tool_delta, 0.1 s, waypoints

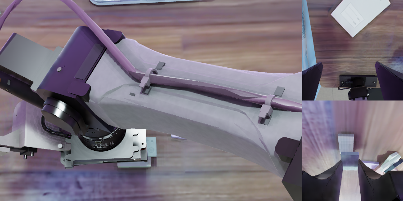R -12 665 175, 2 100 0, -4 0 100, 24. L -385 401 277, -1 89 45, 100 0 3, 87. Camera 708, 1 94 34, 100 -1 0

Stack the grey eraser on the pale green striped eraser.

R513497503499503504490 L500500500
